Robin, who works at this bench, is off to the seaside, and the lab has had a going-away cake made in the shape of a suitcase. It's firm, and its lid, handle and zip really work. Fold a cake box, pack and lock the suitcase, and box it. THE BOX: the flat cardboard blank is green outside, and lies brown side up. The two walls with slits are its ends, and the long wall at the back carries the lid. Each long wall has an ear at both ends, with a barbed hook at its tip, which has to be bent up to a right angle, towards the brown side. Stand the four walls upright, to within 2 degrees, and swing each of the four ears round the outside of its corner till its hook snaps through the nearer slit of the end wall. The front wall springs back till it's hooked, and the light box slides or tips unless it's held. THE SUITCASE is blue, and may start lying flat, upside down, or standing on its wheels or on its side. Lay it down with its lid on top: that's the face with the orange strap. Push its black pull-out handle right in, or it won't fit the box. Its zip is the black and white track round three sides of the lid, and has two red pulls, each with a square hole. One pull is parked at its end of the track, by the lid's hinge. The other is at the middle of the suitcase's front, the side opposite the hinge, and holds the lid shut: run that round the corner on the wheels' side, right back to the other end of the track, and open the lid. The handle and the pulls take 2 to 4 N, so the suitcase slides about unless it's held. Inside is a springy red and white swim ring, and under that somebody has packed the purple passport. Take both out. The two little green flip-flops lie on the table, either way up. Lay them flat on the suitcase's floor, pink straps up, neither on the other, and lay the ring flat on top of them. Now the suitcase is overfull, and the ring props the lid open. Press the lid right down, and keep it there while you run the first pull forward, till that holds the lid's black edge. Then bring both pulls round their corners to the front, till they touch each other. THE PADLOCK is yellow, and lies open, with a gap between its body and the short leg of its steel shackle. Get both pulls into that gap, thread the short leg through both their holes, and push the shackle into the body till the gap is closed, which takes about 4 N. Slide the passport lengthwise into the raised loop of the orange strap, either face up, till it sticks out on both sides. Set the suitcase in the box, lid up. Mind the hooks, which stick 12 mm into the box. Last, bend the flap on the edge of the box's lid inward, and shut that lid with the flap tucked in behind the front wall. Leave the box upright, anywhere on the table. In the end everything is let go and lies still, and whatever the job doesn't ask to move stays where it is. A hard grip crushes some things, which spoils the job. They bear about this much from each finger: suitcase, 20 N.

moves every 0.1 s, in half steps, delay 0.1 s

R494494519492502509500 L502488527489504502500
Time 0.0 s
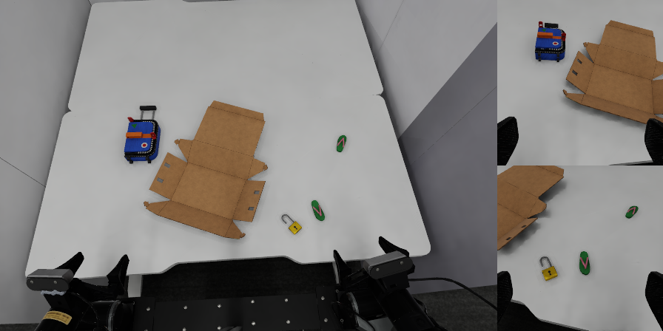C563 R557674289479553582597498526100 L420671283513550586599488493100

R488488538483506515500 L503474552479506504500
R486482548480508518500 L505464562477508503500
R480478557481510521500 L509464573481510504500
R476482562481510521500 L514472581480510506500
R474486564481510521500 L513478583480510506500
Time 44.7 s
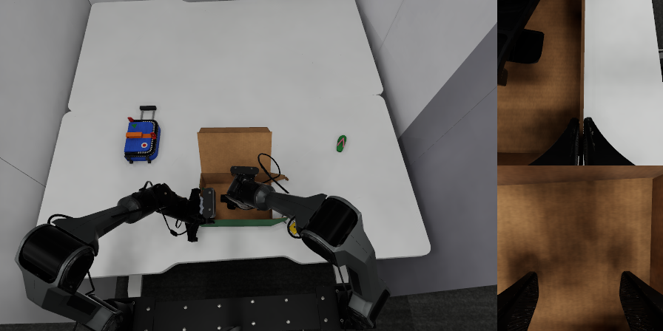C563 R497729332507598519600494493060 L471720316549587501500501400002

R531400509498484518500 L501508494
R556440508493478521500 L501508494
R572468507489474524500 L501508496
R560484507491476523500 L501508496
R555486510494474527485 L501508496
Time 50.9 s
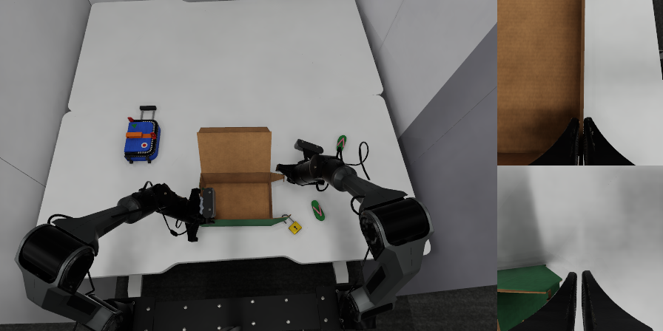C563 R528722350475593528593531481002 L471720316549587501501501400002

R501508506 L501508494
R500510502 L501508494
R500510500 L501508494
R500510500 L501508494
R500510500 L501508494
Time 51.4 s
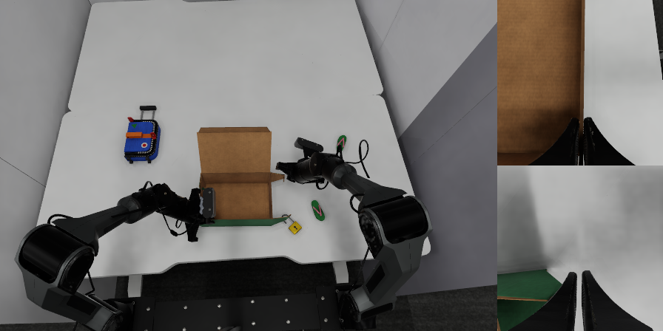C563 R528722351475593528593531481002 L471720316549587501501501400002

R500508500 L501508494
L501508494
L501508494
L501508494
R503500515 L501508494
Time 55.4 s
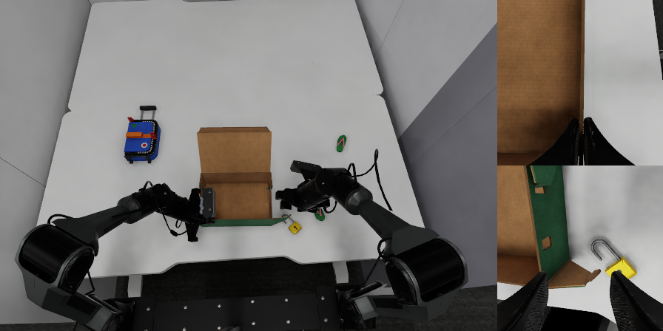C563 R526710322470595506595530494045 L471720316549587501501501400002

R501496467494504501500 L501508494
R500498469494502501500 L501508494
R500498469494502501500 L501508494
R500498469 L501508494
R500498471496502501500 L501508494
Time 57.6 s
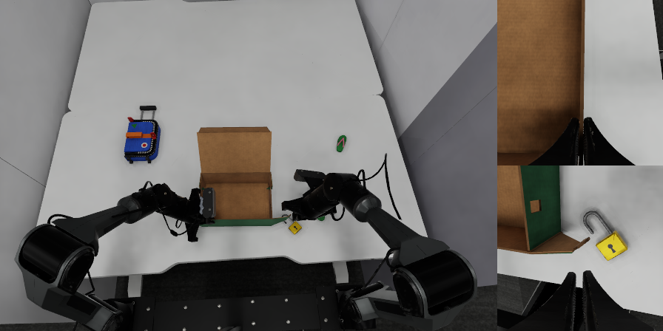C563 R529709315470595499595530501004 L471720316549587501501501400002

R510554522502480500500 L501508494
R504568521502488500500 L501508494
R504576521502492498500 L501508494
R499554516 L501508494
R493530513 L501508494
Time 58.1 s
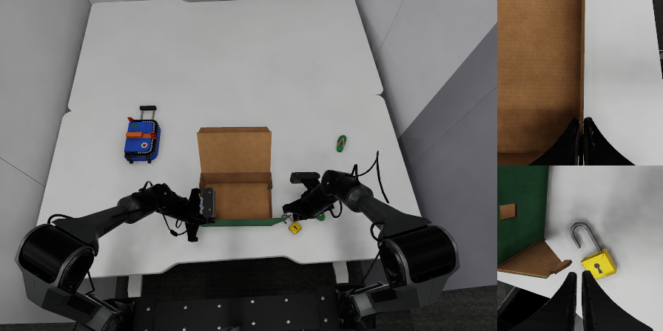C563 R530718317470595494594531516002 L471720316549587501501501400002

R486514509 L501508494
R482510506 L501508494
R482508508 L501508494
R481506510 L501508494
R483506513 L501508494
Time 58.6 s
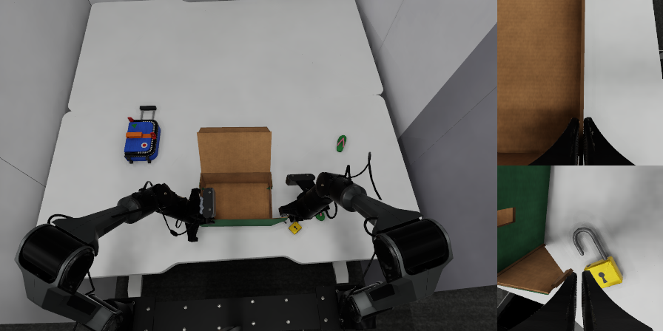C563 R528722317471595494594530517002 L471720316549587501501501400002

R483504515 L501508494
R482504517 L501508494
R480504516 L501508494
R485504515 L501508494
R487504514 L501508494
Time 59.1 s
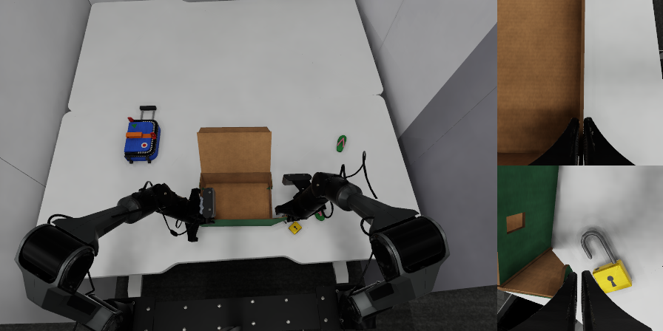C563 R526722317471595494594530517002 L471720316549587501501501400002

R505504507502498502505 L501508494
R520504502502498502505 L501508494
R521506490502498502505 L501508494
R517504477 L501508494
R510502471 L501508494
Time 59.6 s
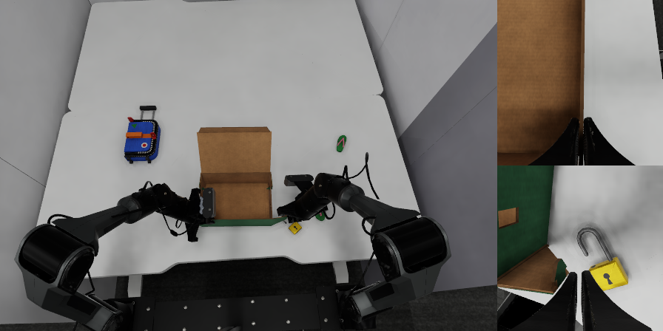C563 R527722316470595493594531517002 L471720316549587501501501400002

R508502471 L501508494
R485502483 L501508494
R463500492 L501508494
R459498518504510499500 L501508494
R469498540504522499500 L501508494
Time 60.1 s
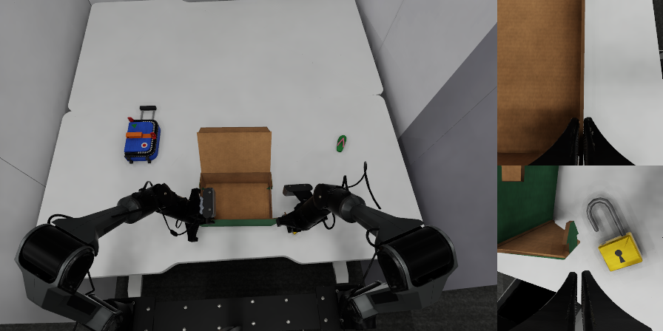C563 R526723309470595492593531518002 L471720316549587501501501400002

R476500556504526499500 L501508494
R479504553504524499500 L501508494
R485506540504516499500 L501508494
R486504536504512499500 L501508494
R486504538506510499500 L501508494
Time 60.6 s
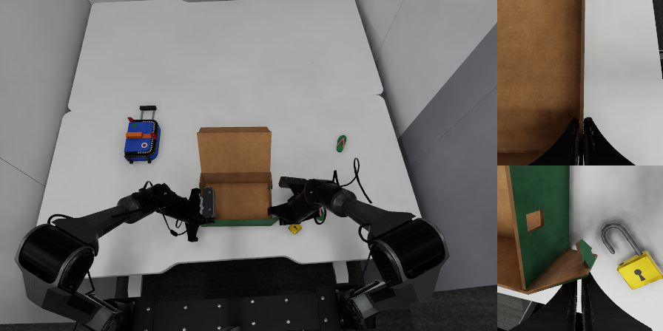C563 R520722315469595496595531502002 L471720316549587501501501400002

R484502537506508499500 L501508494
R487502534506506499500 L501508494
R487502532506504499500 L501508494
R487502532506502499500 L501508494
R485502532506500499500 L501508494
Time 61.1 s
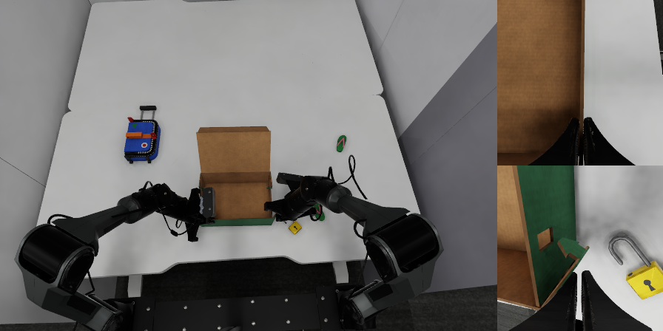C563 R518722318469595497595531498002 L471720316549587501502501400002

R486502530506500499500 L501508494
R490502527506500499500 L502508492
R493502523506500499500 L502508492
R494502519506500499500 L502508492
R494502519506500499500 L502508492
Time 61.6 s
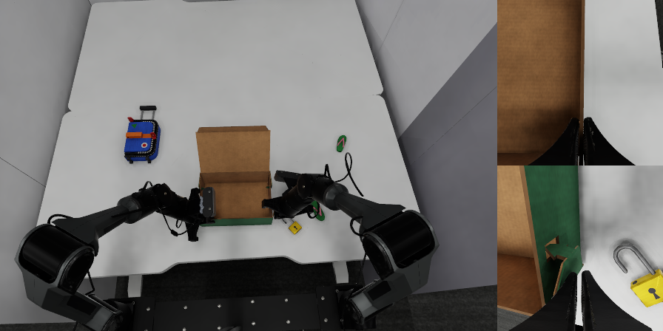C563 R517722320470595498595530498002 L471720316549587502502501400002

R494502519506498499500 L502508492
R494502519506498499500 L502508492
R496500518506500501500 L501508494
R499500512 L502508492
R500500508 L502508492
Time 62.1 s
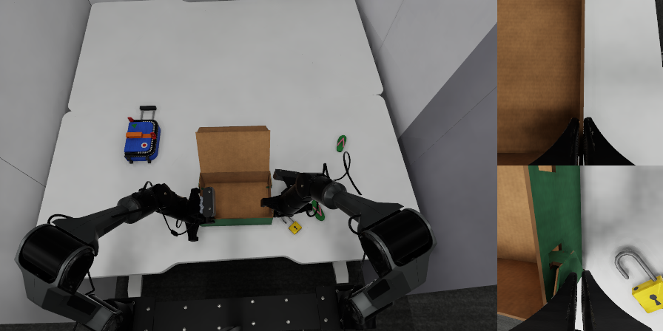C563 R516723321470595499595530499002 L471720316549587502502501400002

R499500506 L502508492
R499498506 L502508492
R499498504 L502508492
L502508492
R493498503 L502508492
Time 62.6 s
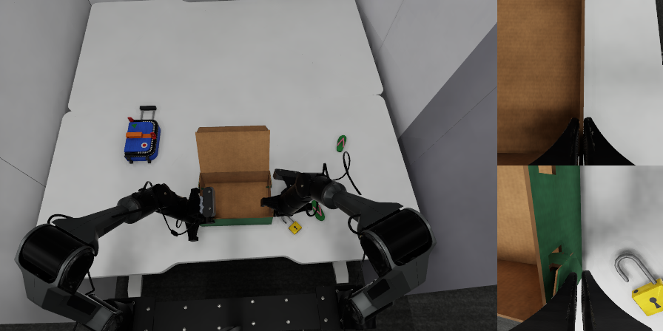C563 R516723322470595500595530499002 L471720316549587502503501400002

R489498504 L502508492
R485498505 L502508492
R480498506 L502508492
R477498503 L502508492
R477498501 L502508490498506502499
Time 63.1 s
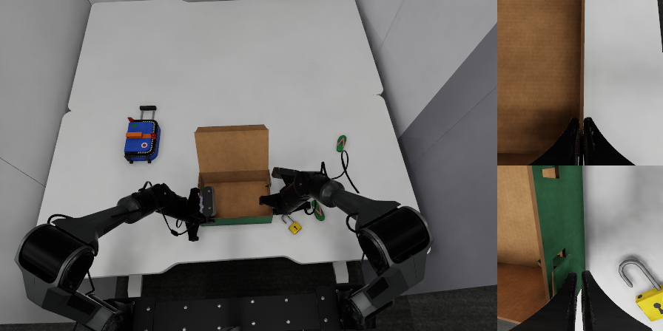C563 R515723323470595500595530499002 L471720316549587502504500400002

R480498500 L502508490498506502499
R480496496 L502508490498506502499
R510496492 L502508488498506502499
R537496488 L502508488498506502499
R542462486 L504508489498506502499
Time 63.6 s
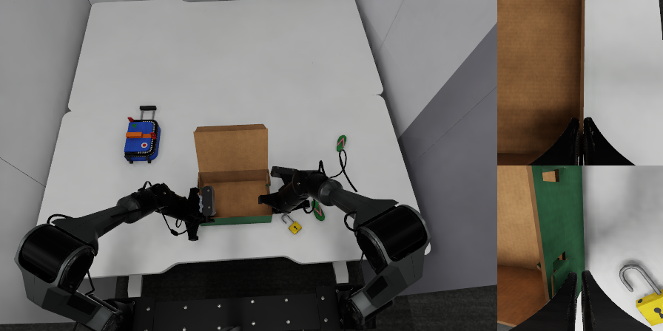C563 R515723324470595501595530500002 L471720317549587502505500400002

R539428482 L504508489498506502499
R522426474498488500533 L502508490498506502499
R513438470498478498533 L502508488498506502499
R506466471502468498518 L504508489498506502499
R502484470506458499500 L504508491500506502499
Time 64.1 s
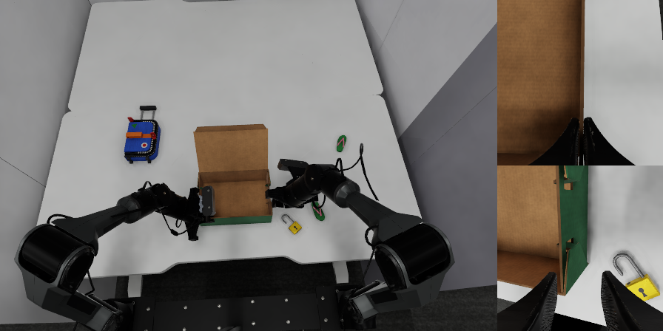C563 R518712325467594504594533503032 L471720317549587502505500400002

R500494469508454500500 L502508490498506502499
R498498469508452502500 L502508488498506502499
R497498467507452504500 L504508489498506502499
R497500465509452504500 L502508490498506502499
R496500462510454502500 L502508488498506502499
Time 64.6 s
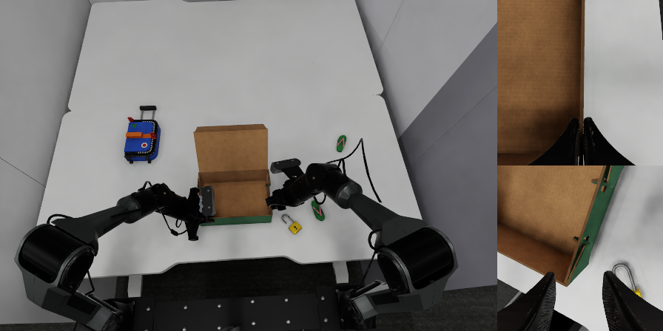C563 R517709324464593504587532537034 L471720317549587502505500400002

R495500464510454502500 L504508489498506502499
R497500467510454502500 L504508491498506502499
R495500466511454504500 L502508490498506502499
R495500466511454504500 L502508488498506502499
R495500466513454505500 L504508491500506502499
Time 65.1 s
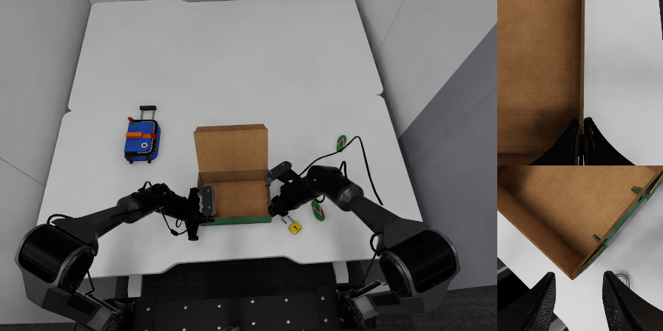C563 R515709321460591503570529566034 L471720317549587502505500400002

R494500470516456503500 L504508491500506502499
R494500470516456503500 L502508488498506502499
R494498470516456503500 L502508488498506502499
R494498470516456503500 L504508489498506502499
R494500470516456503500 L502508488498506502499
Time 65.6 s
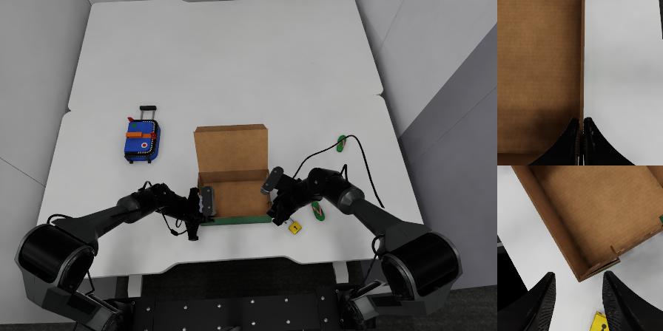C563 R514708320456590503548521585034 L471720317549587502505500400002

R494500470518456504500 L502508488498506502499
R494500470518456504500 L504508489498506502499
R496498471518456504500 L502508488498506502499
R496498471518456504500 L502508488498506502499
R494500470518456504500 L502508488498506502499
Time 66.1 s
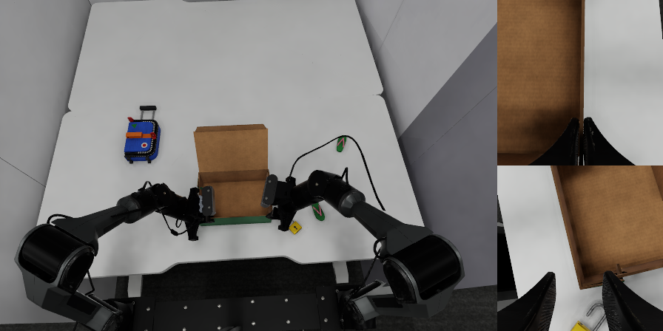C563 R512708319452588504518505598034 L471720317549587502505500400002

R498500473510470502500 L502508488498506502499
R501502474502484500500 L504508489498506502499
R503502476496494501500 L504508489498506502499
R503504476494496501500 L502508488498506502499
R503504476494496501500 L502508488498506502499
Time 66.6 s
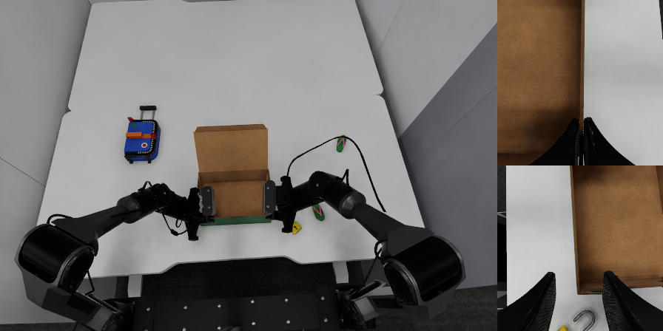C563 R511707318450586504503497600034 L471720317549587502505500400002

R505504477494498499500 L502508488498506502499
R504502480 L504508489498506502499
R502500488 L502508488498506502499
R502502492 L502508488498506502499
R502502492 L504508489498506502499
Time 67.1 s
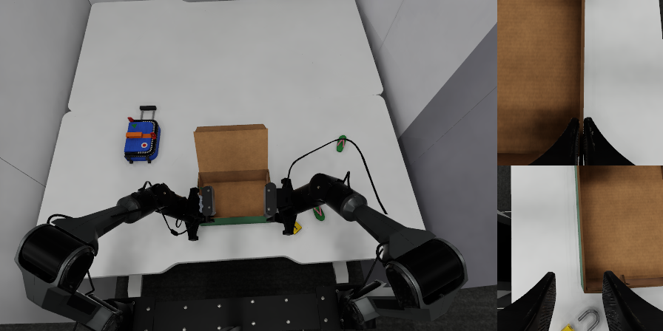C563 R511707317450586503502497600034 L471720317549587502505500400002

R501500494 L504508489498506502499
R499500496 L502508488498506502499
L502508488498506502499
L502508488498506502499
L502508488498506502499
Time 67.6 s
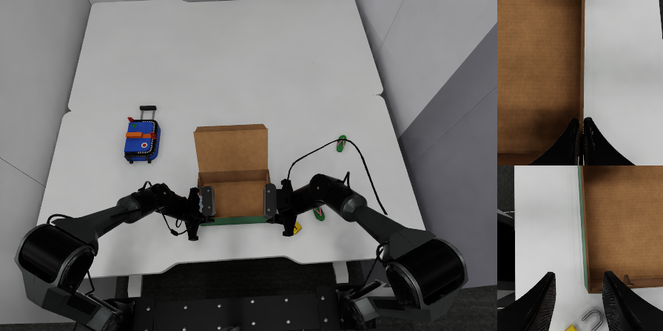C563 R511707316450586502502499600034 L471720317549587502505500400002

L504508489498506502499
R489518504500498500500 L502508488498506502499
R478534508500496500500 L502508488498506502499
R471550512500496500500 L502508488498506502499
R468556518502496500500 L502508488498506502499
R465556519504496501500 L502508488498506502499
R465556519 L502508488498506502499
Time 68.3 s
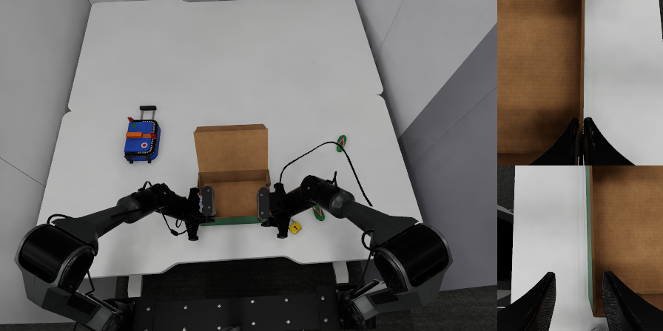C563 R507715315450587498498501600034 L471720317549587502504500400002

R475536519504498501467 L504508489498506502499
R486518517504500501467 L504508489498506502499
R492506517504502501482 L502508488498506502499
R495506505 L502508490
R494506507 L502508490
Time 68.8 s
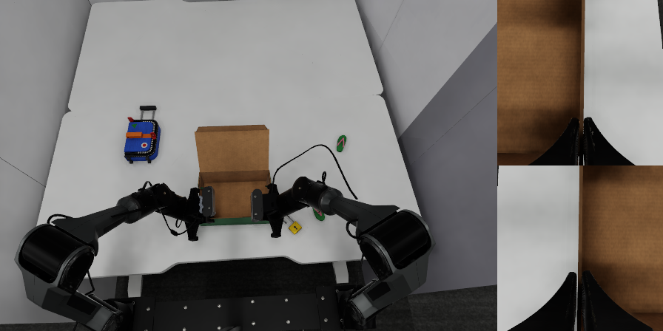C563 R504720317450587499497499600002 L471720316549587502503501400002

R494506507 L502508490
R495506505 L502506492
R495504505 L501502496498500500499
R495504505 L500500498
R495506505 L500498502500498500499
R499510506
R501516504500500498499
R503520505498500498499 L500500500498498500529
R507526504499502496499 L500498500498498500529
R507524504 L486472499500498500518
R508524502 L472444498
R508524500 L462424494
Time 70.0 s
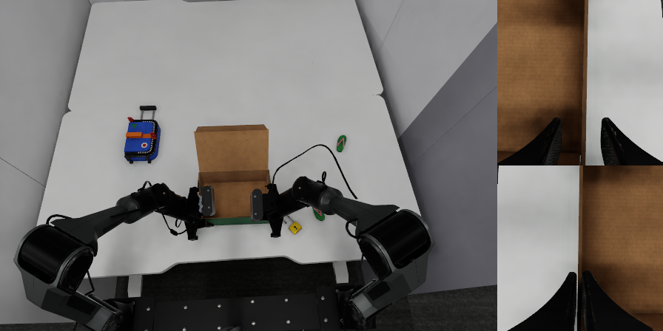C563 R504720317450587499496499600002 L470719317549587504504502400030

R508524500 L473442492
R508524500 L481456494492490498516
R508524500 L483464494486478499516
R508524500 L483470494480468500507
R508524500 L485478495477462501500
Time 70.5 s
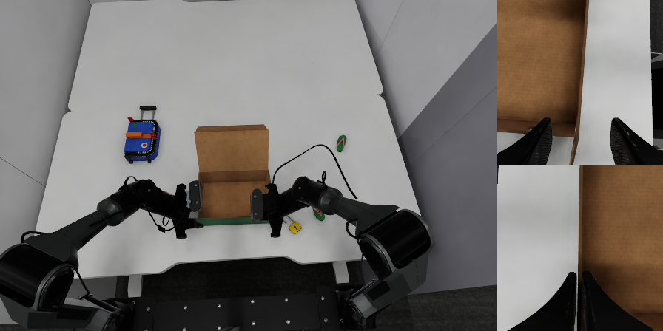C563 R504720317450587499496499600002 L464711316548588503509498400045

R508524500 L487484495477458501500
R508524500 L489486496477456501500
R508524500 L487488495479456502500
R508524500 L486490491477456503500
R508524500 L484490488477456503500
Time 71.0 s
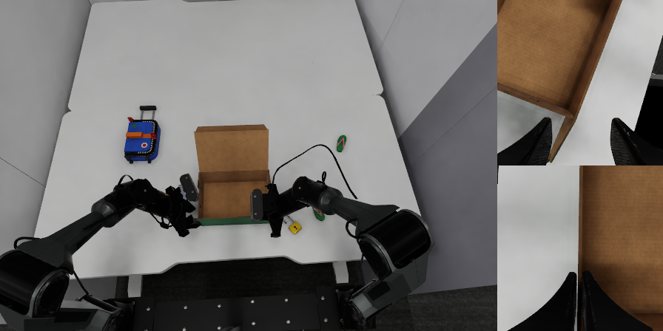C563 R504720317450587499496499600002 L461710315545589503538484409045

R508524500 L484492488477456503500
R508524500 L484492488477456503500
R508524500 L484492488477456503500
R508524500 L484492488479456504500
R508524500 L484494488479456504500
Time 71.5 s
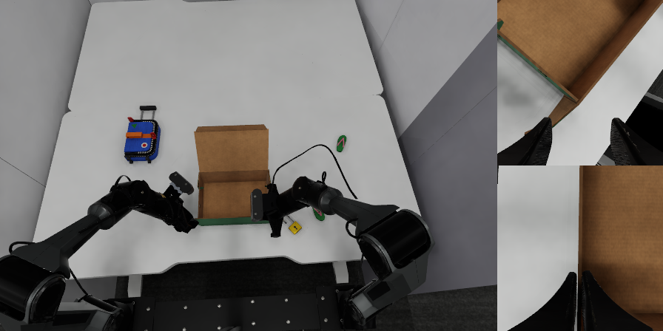C563 R504720317450587499496499600002 L458709314541591503565473429045

R508524500 L482494488479454504500
R508524500 L482494488479454504500
R508524500 L482492488481454504500
R508524500 L484492490481454504500
R508524502 L484492490481454504500
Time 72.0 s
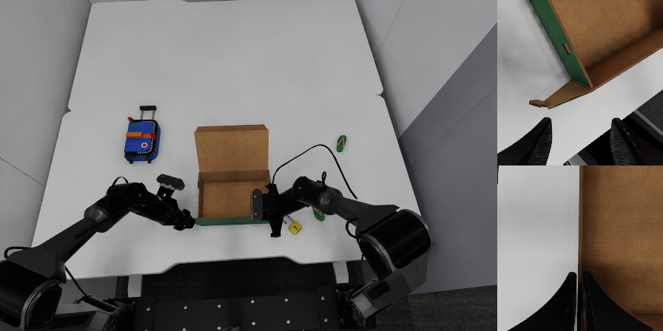C563 R504720317450587499496499600002 L454709312537593503584468457045

R508524500 L482494490481454502500
R508524500 L482494490483454503500
R508524500 L482494490483454504500
R508524500 L482492490483454504500
R508524500 L482492490483454504500
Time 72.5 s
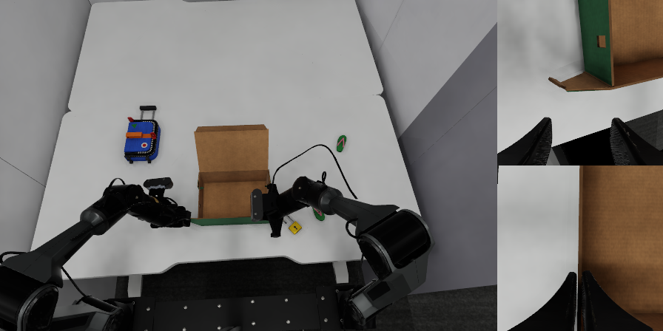C563 R504720317450587499496499600002 L451709311532595503594468494045

R508524500 L488494491489470502500
R508524500 L493494492494484501500
R508524500 L497494495
R508524500 L498492498
R508524500 L499492496
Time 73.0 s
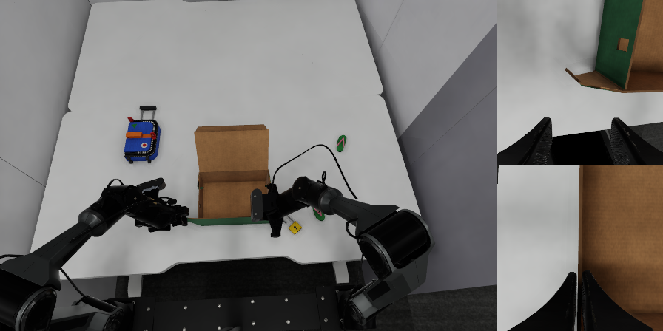C563 R504720317450587499496499600002 L449709310531595503594469512045

R508524500 L499492496
R508524500 L498494498
R508524500
R508524500
R508524500
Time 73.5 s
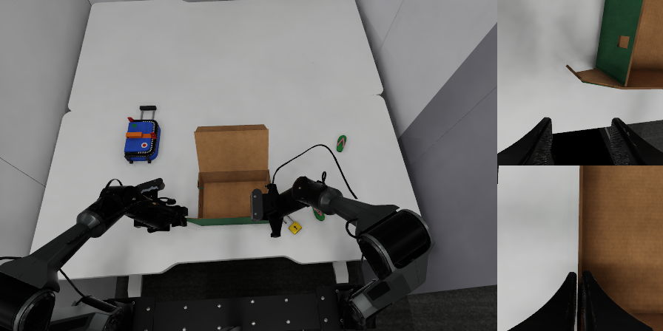C563 R504720317450587499496499600002 L449708310531595502594469512045

R508524500
R508524500 L490498518502514500500
R508524500 L478498534504528501500
R508524500 L474504544506538501461
R508524500 L474510544506542501461
R508524502 L485534532502532500477
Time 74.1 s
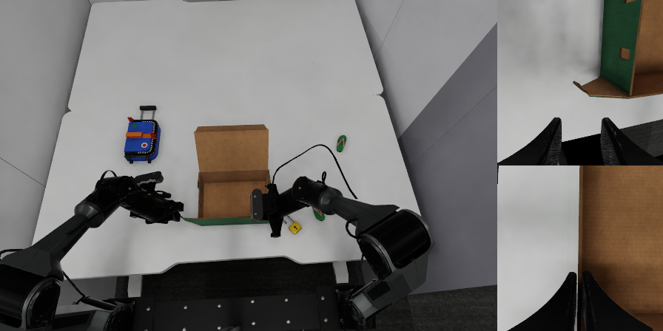C563 R504720317450587499496499600002 L445708315530595500595470500019

R508524500 L493554521500522500500
R508524500 L501570516500514500500
R508524500 L504574517502510498500
R508524500 L512554511503506497500
R508524500 L517530506
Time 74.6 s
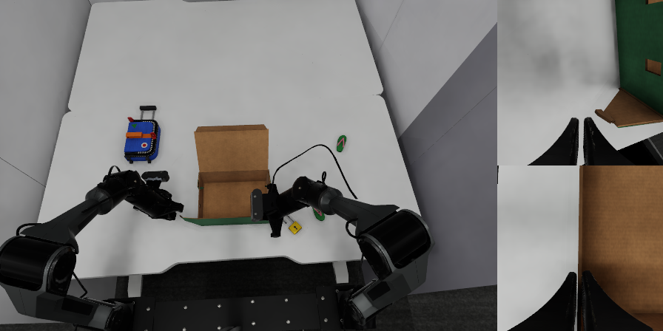C563 R504720317450587499496499600002 L443719318529596496595471485003

R508524500 L522512503
R508524500 L524508501
R508524500 L527506500
R508524500 L526506501
R508524500 L525504505
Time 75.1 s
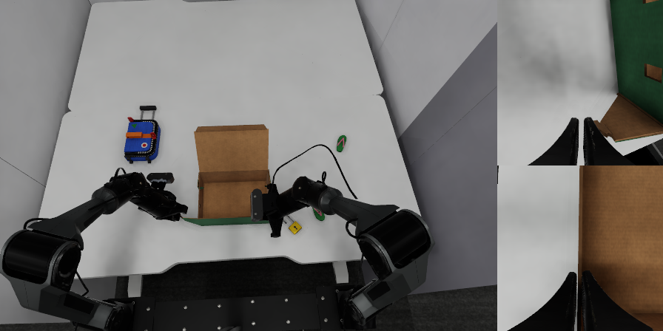C563 R504720317450587499496499600002 L446721319529596496594470484003

R508524500 L527504506
R508524500 L527504506
R508524500 L527504506
R508524500 L521504507
R508524500 L515502507
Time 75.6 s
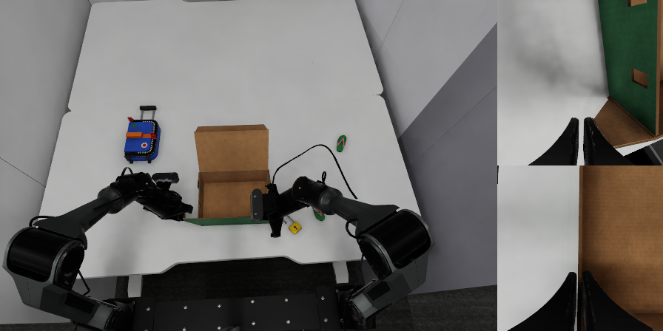C563 R504720317450587499496499600002 L449721319529595496594470484003

R508524500 L499502504
R508524500 L490502500
R508524500 L484504499
R508524500 L484504497
R508524500 L492502490
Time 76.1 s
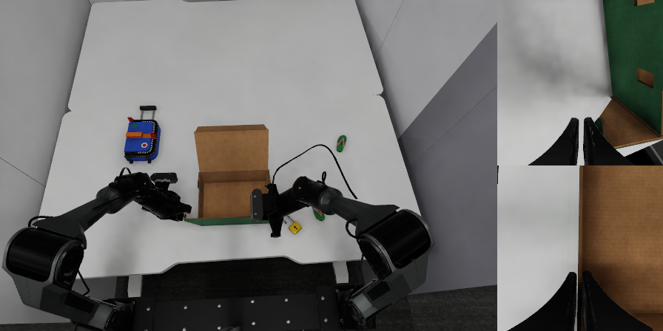C563 R504720317450587499496499600002 L447721319529596496594470484003

R508524500 L499500485
R508524500 L501500484
R508524500 L503502484
R508524500 L504502489
R508524500 L506502493
